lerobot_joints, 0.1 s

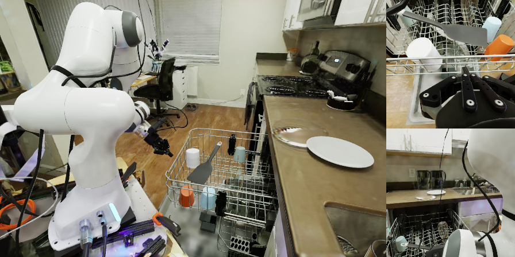R joints 56 43 -3 -124 -62 127 -15, 368 253 -179, 46 -60 -65, -80 -60 -1, 0. Camera -24 -490 410, 52 72 -46, 81 -59 0
{"j1.pos": 56.5, "j2.pos": 43.1, "j3.pos": -2.9, "j4.pos": -124.0, "j5.pos": -62.1, "j6.pos": 127.5, "j7.pos": -15.3, "grip.pos": 0}

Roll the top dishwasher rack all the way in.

{"j1.pos": 57.0, "j2.pos": 46.2, "j3.pos": -3.3, "j4.pos": -121.3, "j5.pos": -63.7, "j6.pos": 127.5, "j7.pos": -15.6, "grip.pos": 0}
